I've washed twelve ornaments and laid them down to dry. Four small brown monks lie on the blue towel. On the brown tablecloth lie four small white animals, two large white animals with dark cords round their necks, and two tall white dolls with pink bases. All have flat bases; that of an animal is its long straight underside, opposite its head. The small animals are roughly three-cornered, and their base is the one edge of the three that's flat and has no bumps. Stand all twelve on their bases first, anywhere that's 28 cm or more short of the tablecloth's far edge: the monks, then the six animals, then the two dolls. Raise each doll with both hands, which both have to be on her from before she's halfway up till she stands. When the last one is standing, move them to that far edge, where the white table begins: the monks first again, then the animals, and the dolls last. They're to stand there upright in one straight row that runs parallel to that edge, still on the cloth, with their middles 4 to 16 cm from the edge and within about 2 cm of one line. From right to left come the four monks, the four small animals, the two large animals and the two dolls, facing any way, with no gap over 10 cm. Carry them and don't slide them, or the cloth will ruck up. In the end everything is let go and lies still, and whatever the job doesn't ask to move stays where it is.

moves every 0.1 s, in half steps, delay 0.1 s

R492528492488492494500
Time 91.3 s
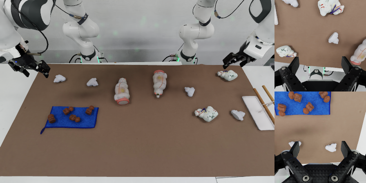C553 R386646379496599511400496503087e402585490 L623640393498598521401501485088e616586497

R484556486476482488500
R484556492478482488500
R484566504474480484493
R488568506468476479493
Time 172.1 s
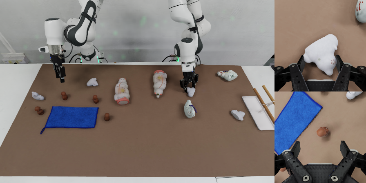C553 R388690410491588454438531572085e447601539 L599719416521588458411499454066e575597534

R547474561510542520500 L496454502512510522490
R539474555508540520500 L494454502512512524490
R545468549506540522500e569640569 L494460502514514526490
R551466545506542524500e559634561 L492470504516514528490
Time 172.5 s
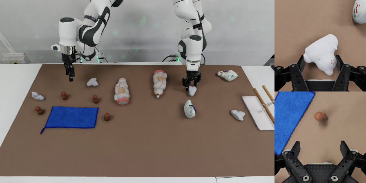C553 R400691416481591464449522583085e458615547 L599715416510593464410493458066e581595536

R547466541506540524500 L492478506516512526490
R547466541504542526500 L492482506518512528490e528486488
R549468541504544526500 L490486504520512528490e530482475
R541470539502540526500 L492490502518512526490
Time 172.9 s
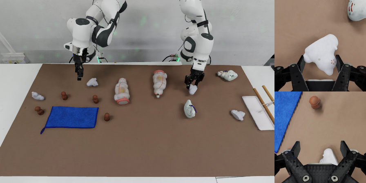C553 R412691420471593476462512592085e464626551 L599711417496596472408485463066e585593535

R543476537500542528500 L502484494520512528490
R543484537499544530500 L508482490524512528490
R533484533497540530500 L512484488524510526490
R528496528497540532500 L520490482526510524490
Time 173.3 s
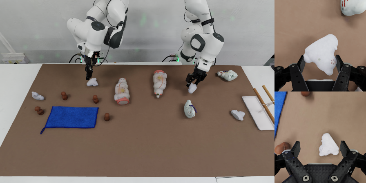C553 R425694425463592487477504597085e467632553 L597707417481596481408476468066e588591532

R524506524497542534500 L524498480528512524490
R520512522497542534500 L526502480528512522490
R518520516495540536500 L528506478528512522490
R516524514495540536500 L528510476530512523490
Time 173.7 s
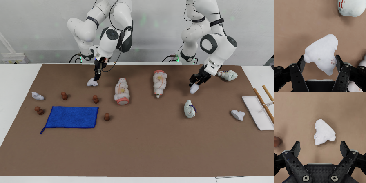C553 R435701430455589498492498600085e470635551 L599704414469595493410469471066e594587522

R516530512493540538500 L528512478530512523490
R502514506491532532500 L524514482524510516490
R486494498488522528500e522556492 L528516480528512518490
R472476494486516522500e514548504 L532516481534516521490
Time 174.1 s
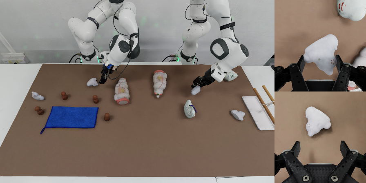C553 R442709433448585508505493600085e473638546 L602704411460591506412463472066e603585509

R466468493486512520500 L538516477540518525490
R466466495486510518500 L545518469544518527490
R466466495486510518500 L547526465548516529490
R466466495486510518500 L547532463550516527490
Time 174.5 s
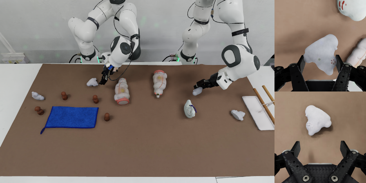C553 R442710432447584509507494600085e474639545 L605702409451584524413456476066e616587495

R468468495488508518500 L543534465554516523490
R474474496490504514500 L541536469554516521490
R482482496492502512500 L534536473556516517490
R488488498494500508500 L532540475556516513490
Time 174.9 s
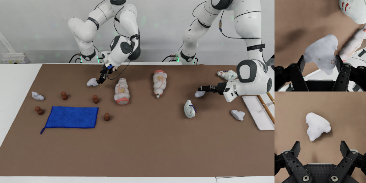C553 R439707432443582508511498599085e475642546 L609702405442567546419448474066e633596476

R494494500 L528544478556518509490
L526548480556520507490
R502502504 L520558486542514501490
R504504504 L518564488528508494490
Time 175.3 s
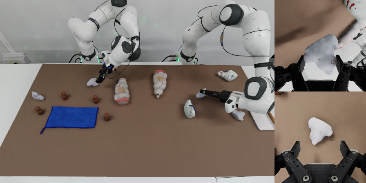C553 R438706431440579506512501599085e475646547 L612703403441548565422445470066e644611461

R502504504 L516562496518504488490
R500504504 L516552504514504486490
R500504504 L516546508512504484490
R500504504 L514546510510504484490
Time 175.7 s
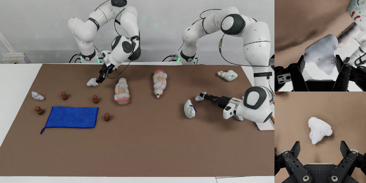C553 R438706431440579506511501599085e475646547 L612708401441542569424444469066e647619454

R502504502 L512548512510504484490
R502502502 L512548510510502484490
R504502502 L512546510510502484490
R504502500 L512546510510502484490
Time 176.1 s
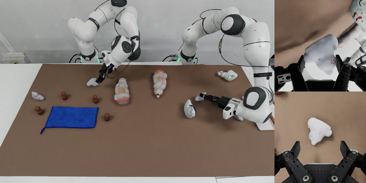C553 R438706432440579506512501599085e475646547 L612708401441542569423444469066e647620454

R504504500 L512544510510502484490
R504504500 L512544510510502484490
R502504500 L510544508510502484490
L506538506508502488490
L502526502506500492490
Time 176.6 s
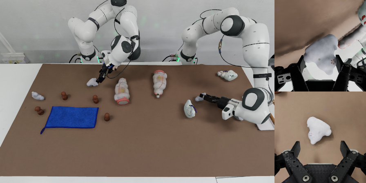C553 R438706432440580507512500599085e475645547 L613711402444543571421448468066e647621453

L502512498
R500500496 L504512498
L504512498
L504512498
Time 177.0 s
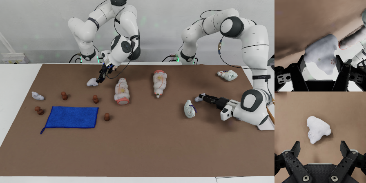C553 R438706432441580507511500599085e475644547 L613712402444542572420450467066e646622452

L504512498
L504512498
R480520502 L504508498500500498519
R460540505500498502500 L504502498500500498519
R450556507 L504500498500500498519
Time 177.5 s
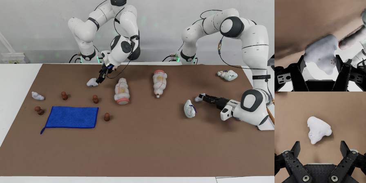C553 R437707432441580506511501599085e475644547 L613712402444542572420450467069e646622452

R452564509 L504498498500500498513
R466560507 L510480488
R478552506 L518464480
R490540502500498494500 L531444469500500496500
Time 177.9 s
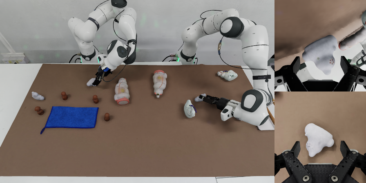C553 R429714433439579507511500599085e475646547 L614712401445543571419451467085e646622452

R496532500500498494500 L541430459500498494500
R500526500498498494500 L539438463500498494500
R502518498 L545440461498492482500
R504514498 L551442461499488468500
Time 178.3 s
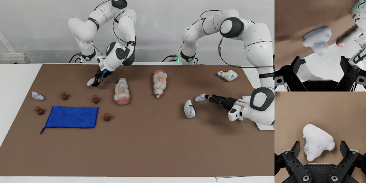C553 R427718433439579506510500599085e475646547 L619703395445545570418454466085e646622452

R506512498 L540456473498490474500
R508512500 L540460481497488468500
R508512500 L542464485497484462500
R504510500500498496460 L548468485495480456500
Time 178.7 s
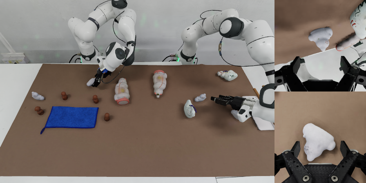C553 R428718433440580506510500599085e475647548 L625698390448554566415466460085e645621452

R500506498500498498460 L552468483491476452500
R498502498500500500460 L552472485491474452500
R498500498500500502460 L552476487491472452500
R498500498500500502460 L552484491491472454500
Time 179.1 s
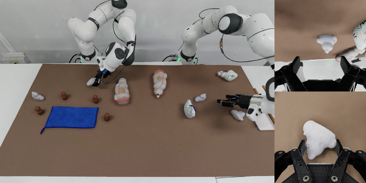C553 R428719433441581506509500600066e475647548 L632695384454567558415485450085e643617454

R498500498500500502460 L550490495489470454500
R498486498496500496460 L550492497489468456500
R498470498492498492490 L550492499489466456500
R498454498482496480490 L550492501489466458500
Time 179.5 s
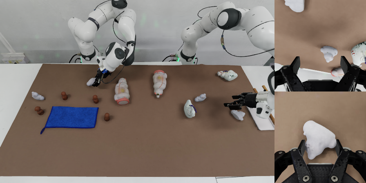C553 R428719433442581505510500600066e475646548 L640694379463580547422500437085e640611458

R500442498475494470490 L550494501487464460500
R500448502471492464490e445472575 L550496501485464462500
R500460504471490462490e439474579 L550498501485462462500
R496460502471490460490 L552500503485462464500
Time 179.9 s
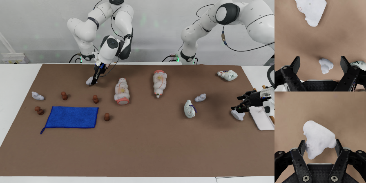C553 R429713431455589494508511599066e470644555 L648695374472590534437509423085e638606463

R492454496473490460490 L550502503483460464500
R486454480473492458490 L550506503483460466500
R481458468475492458490 L550510505481460468500
R477472460475492456490 L550518505481460470500
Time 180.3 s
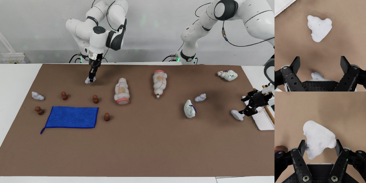C553 R428706430475594477506525597066e463640563 L656696369483596520456511411085e635602467

R475482454477492456490 L550528505478458472500
R477494454479494456490 L550540505478458474500
R477502452483494454490e501398430 L550550507476458474500
R479506450485494452490 L534536517484470482500
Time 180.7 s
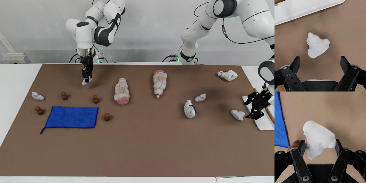C553 R424703423497592462507538592066e461635561 L665702364494600506478504403085e634599470

R477506446485492450490 L516516524492482490500
R477508442485494450490 L505498530498492494500
R479508440485494448490 L504486528498496496500
R481510438485494448490 L502486528
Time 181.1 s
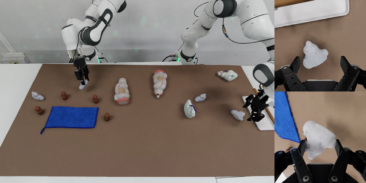C553 R420703416519586452511546588066e462622550 L668707363498600501487500401085e634599470

R483510436485492446490 L502488528
R489508434485490444490 L500492528
R489504430485490442490 L498498522
R491502430483490440490e333360311 L498502512
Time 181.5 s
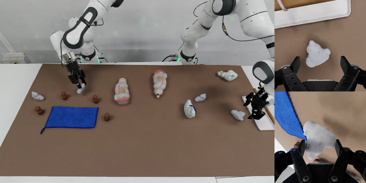C553 R416706411539575447518550585066e457605530 L668704366500600500488500401085e633597473

R491500432481492438490e295372321 L500506504
R493500436481492438490 L502506498
R493500440481492436490 L502504494
R495504450485494450490 L502502494
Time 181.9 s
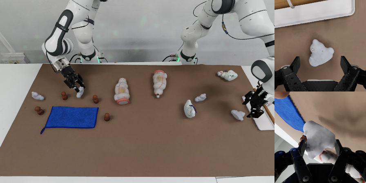C553 R415709406558560445526551582066e438590508 L667705367500600500488500401085e632596474

R495506460489496466490 L502502494
R497506470494496478490 L502502494
R498506478498496488490 L502502494
R496506484498494492490 L502502494
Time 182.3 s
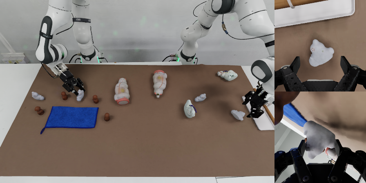C553 R415712402566547442534550579066e415584496 L668705367500600500488500401085e632596474

R494508486498494496490 L502502494
R494510486498494496490 L502502494
R494506486500496494490 L502502494
R494502486500496494490 L502502494
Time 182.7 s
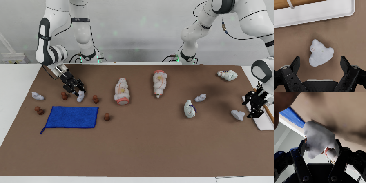C553 R415713402567546442534551579066e411584495 L668705367500600500488500401085e632596474

R494502488500496494490 L502502496
R494502490500496494490
R494502490500496494490
R494502490500496494490
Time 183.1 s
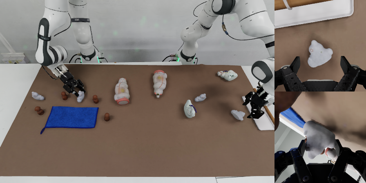C553 R415713402567546442534551579066e409584494 L668705367500600500488500401085e632597473

R494502490500498494490
R496502492
R500502496
hold
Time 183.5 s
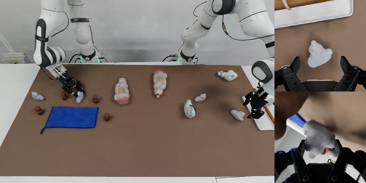C553 R414713400568545442534551579066e405584493 L668705366500600500488500401085e632597473

R504502504
R504502506
R504502506
R504502506
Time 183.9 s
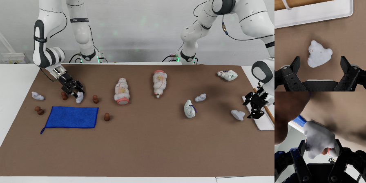C553 R414713400569543442535551579066e403584492 L668705366500600500488500401085e632597473

R504502506502498502519 L498526502
R504502506502498502519 L498554500
R504500506502498502519 L498572500
R504496506502500502514 L498582498500498500500
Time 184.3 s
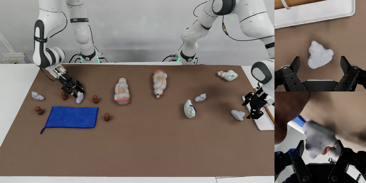C553 R414714400569544443534550579077e403584492 L668708367500600501488500401085e633598472

R498474504 L498574498
R494456506 L498560498
R490426508 L498542498
R484404512 L498530498
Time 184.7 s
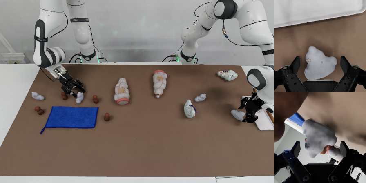C553 R415712400570543443534550580084e406584493 L668718367499600502488501401085e635601468

R474392512 L498518500
R472388510500500506500 L498510500
R472392508500500506500 L498504500
R468394499 L498504500
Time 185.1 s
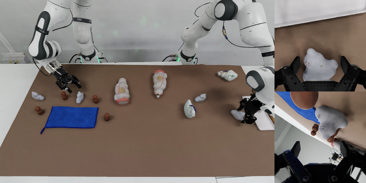C553 R410700400570544444534549580084e420585499 L668721366499600502488501401085e635602467

R462396489 L498504500
R460396481e537508535 L498504500
R456396475e518502526 L498504500496498498460
R454396473 L498504502498498498460
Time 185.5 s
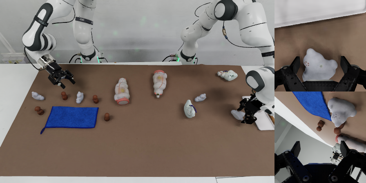C553 R404688399569546444533549581084e428586503 L668721366499600501488501401084e635602467

R456398473 L498504504498498498460
R456398471 L498500504500500498460
R454398471 L498500504500500498460
R450400473 L498500504500500500460
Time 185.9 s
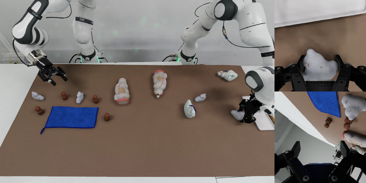C553 R397677395568546443533549580084e427586504 L668721366500600500489500401067e635601467

R448400473 L498500504500500500460
R446400471 L498500504
R446404471496498494500 L498502504
R462426477496498494500 L498480504502504500490
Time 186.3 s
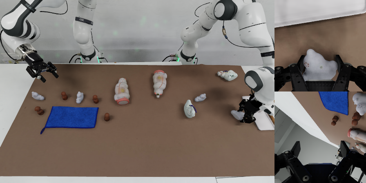C553 R389665391567548443533550580084e426586503 L668721366500600500489500401067e635601468

R478450488496498492500 L498458504502506500490
R492468494498496492500e472492504 L478436502502514500490
R500476498498496492500e476494506 L462416501500522500490
R502476498498496492500 L460422499500524502490
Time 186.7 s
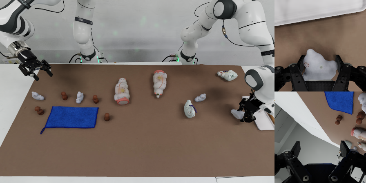C553 R385660389567547442533550580084e423585502 L666718366501600500487500401067e634600469

R504474496498496492500 L440446499500524502490
R504478498498496494500 L426474501502526502490
R504486498 L416494501502526502490
R502494498 L410504498502528502490
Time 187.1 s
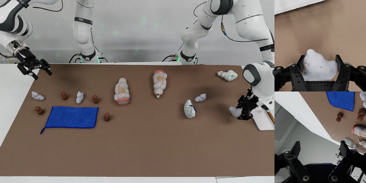C553 R385658389569545443534550580084e421585503 L657711366501600500478500403067e630597472

L412508497500528502490
L418506493498528502490
L448500493498520500490
L458502493498522500490
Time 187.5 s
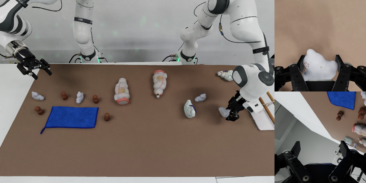C553 R385657389569544443534550580084e420584503 L643714366500600501468501405067e627597472

L466504493498522500490
L466508491498522500490
L472508492498520500490
L484510490498516500490
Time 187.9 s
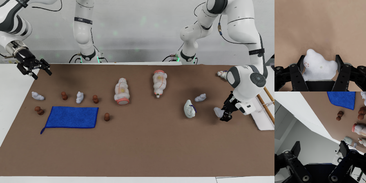C553 R385657389569544443534550580084e420584503 L636717366500600501461501408067e626597471

L494512488498512502490
L500514486498510502490
L502516484498508502490
L504518482498508502490
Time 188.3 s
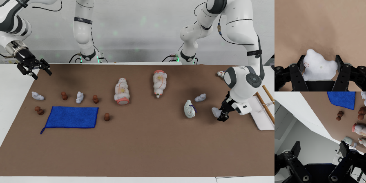C553 R385657389569544443534550580084e420584503 L634719367501600501458501409067e625597471

L504514482498508502490
L504514482498508502490
L506514482498508502490
L506508482498506502490
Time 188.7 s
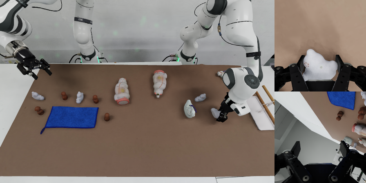C553 R385657389569544443534550580084e420584503 L634721367501600501458501409067e625597470

L506508482498506502490
L506508482498506502490
L506508482498506502490
L506508482498506502490
L506508484500506502490
L506508484
